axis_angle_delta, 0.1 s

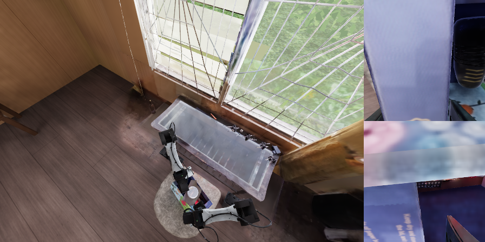R -171 -95 43, 28 -4 -96, 34 94 6, 50. L -110 133 37, 3 -1 -100, -37 -93 0, 50. Camera -238 33 1156, 43 30 -85, 58 -81 0

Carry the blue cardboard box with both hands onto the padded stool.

right position: -1.1 -0.3 -0.6; rotation: -0.53 0.75 0.40 5.5; gripper: 5.1
left position: 0.2 0.4 -0.1; rotation: 0.50 0.07 0.87 2.8; gripper: 5.1
